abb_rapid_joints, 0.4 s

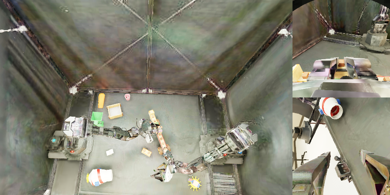R joints 32 -3 44 67 -26 7, -170 -48 151, -10 88 -47, 57 -34 -75, 48. L joints 4 17 29 -31 -35 22, 106 -78 149, 36 -90 -26, -93 -37 0, 12. Camera -219 11 1244, 44 0 -90, 3 -100 2
T_ROB_R: MoveAbsJ [32.3,-3.1,43.9,66.6,-25.9,6.6], vmax, fine, tool0;
T_ROB_R: g_MoveTo 48.5;
T_ROB_L: MoveAbsJ [3.7,16.6,29.2,-31.5,-35.0,21.7], vmax, fine, tool0;
T_ROB_L: g_MoveTo 12.0;

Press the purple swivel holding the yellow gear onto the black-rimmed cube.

T_ROB_R: MoveAbsJ [32.9,-7.0,41.9,58.8,-4.8,14.1], vmax, fine, tool0;
T_ROB_R: g_MoveTo 49.5;
T_ROB_L: g_MoveTo 0.0;
